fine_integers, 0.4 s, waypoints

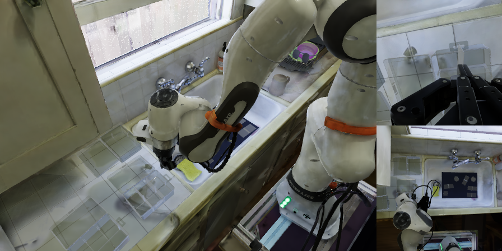R 376 304 146, 13 0 -99, -98 15 -13, 1. Camera -49 565 868, 51 -46 -73, -67 -74 0
37589,30395,14562,-19823,23029,-1302,108

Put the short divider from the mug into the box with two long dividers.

35604,37907,13006,-22243,22028,-97,0
